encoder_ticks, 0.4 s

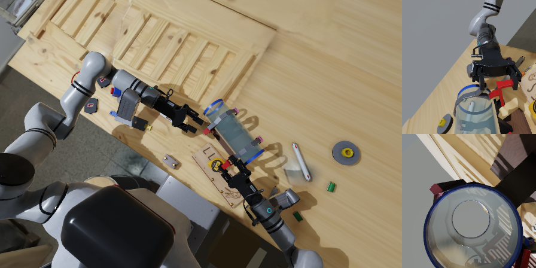R joints -8 103 -97 -74 -51 -79 197, 266 -93 128, 35 94 0, -62 23 -75, 54. L joints -22 -96 89 74 71 84 -45, 315 57 148, 4 -94 -33, -62 24 -74, 40. Camera 228 -95 763, 11 19 -97, 54 -84 -10
1955,3219,941,1206,1464,1144,4293,54,1800,955,3058,2894,2853,3009,1539,40

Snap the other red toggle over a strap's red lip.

1956,3220,940,1210,1464,1144,4291,64,1800,955,3058,2894,2853,3009,1539,40
